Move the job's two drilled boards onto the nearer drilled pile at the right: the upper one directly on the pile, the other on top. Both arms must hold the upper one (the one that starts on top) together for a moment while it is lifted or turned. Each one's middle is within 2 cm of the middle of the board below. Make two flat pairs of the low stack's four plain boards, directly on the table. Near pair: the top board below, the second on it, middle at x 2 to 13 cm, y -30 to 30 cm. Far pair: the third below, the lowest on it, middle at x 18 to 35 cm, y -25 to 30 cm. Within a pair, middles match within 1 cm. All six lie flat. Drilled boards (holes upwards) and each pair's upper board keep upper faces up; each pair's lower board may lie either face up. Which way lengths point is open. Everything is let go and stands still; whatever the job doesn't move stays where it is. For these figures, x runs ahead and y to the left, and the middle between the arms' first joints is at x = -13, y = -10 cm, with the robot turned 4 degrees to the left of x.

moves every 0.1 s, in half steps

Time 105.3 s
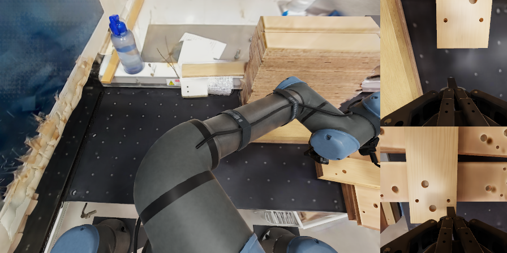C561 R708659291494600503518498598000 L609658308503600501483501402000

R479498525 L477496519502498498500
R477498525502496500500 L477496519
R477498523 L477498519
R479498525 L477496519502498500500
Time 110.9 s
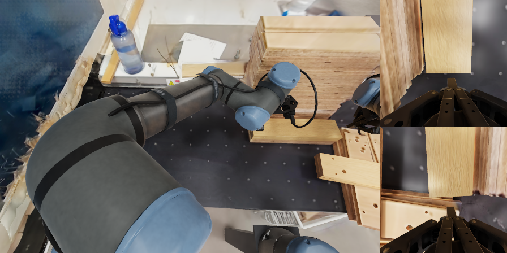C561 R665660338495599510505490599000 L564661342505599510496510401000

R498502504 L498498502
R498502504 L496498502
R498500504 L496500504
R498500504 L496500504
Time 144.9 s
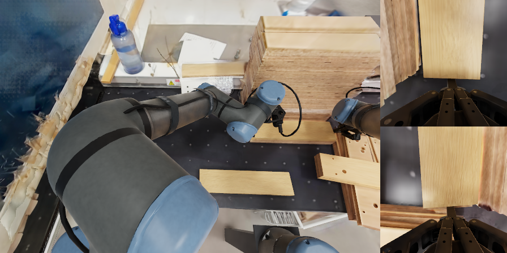C561 R661675340495599516504484599000 L561674343505599515497515401000

R496500502 L504500498
R496500502 L506500498
R496500500 L508500498
R496498500 L506500500
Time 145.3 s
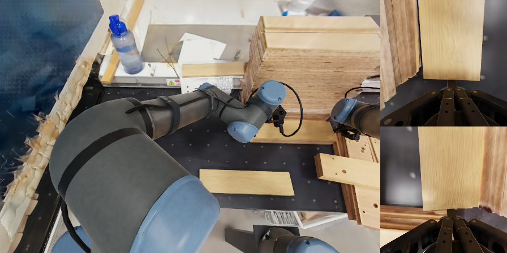C561 R660675339495599516504485599000 L562674343505599515497515401000

R496498502 L504500498
R496498502
R498498502 L504498498
L504498498
L504498498
L504498498
L504498498
L504498498
L504498498
L504498498
L504498498
L504498498
L504498498
R494498502 L506498498
R492498502 L508498498
R492488502 L508488498
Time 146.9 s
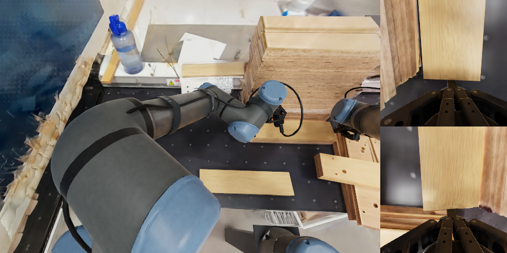C561 R660675339496599516504485599000 L562674343504599515497515401000

R492478504 L508476498
R494468504 L508466498
R494466504 L510460499
R494478502 L510472499
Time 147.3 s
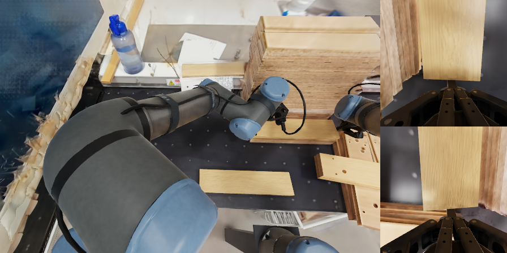C561 R660670339496599516504485599000 L562670343504599514497514401000

R494490502 L510484499
R494500504 L510492499
R494500504 L510492499
R494500502 L510492499
R494500502 L510492499
R494500502 L510492499
R494500502 L510492499
R494500502 L508492498
R494500502 L508492498
R494500502 L508492498
R494500502 L510492499
R494500502 L510492499
R486494495 L503486490
R479488487 L495480484
R471484482 L487478477
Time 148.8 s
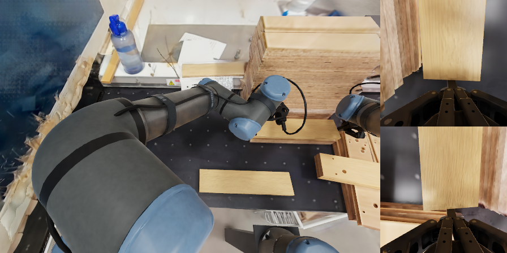C561 R659668338496599516504484599000 L560668342504599514497515401000

R471484482 L487478477
R469484482 L487478477
R471484482 L487476479
R471484482 L487478479
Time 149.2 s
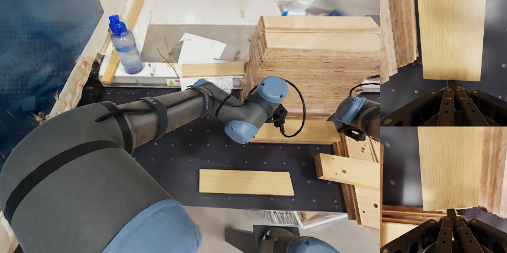C561 R655665334496599516504484599000 L557666338504599514497515401000

R471486482 L487478479
R471484482 L487478479
R471484482 L487478479
R471484482 L487478477
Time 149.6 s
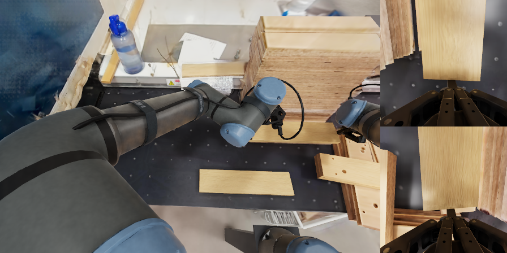C561 R651662331496599516504484599000 L553663335504599515497515401000

R471486480 L487480477
R471486480 L485480477
R469488480 L485482477
R469488482 L485482477
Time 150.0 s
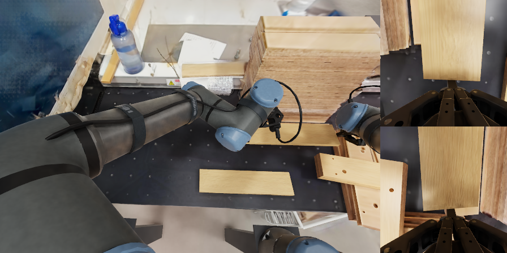C561 R647660327496599516504484599000 L549660331504599515497515401000

R469490480 L485484477
R469490480 L485484475
R469492480 L485486475
R469494480 L485488475
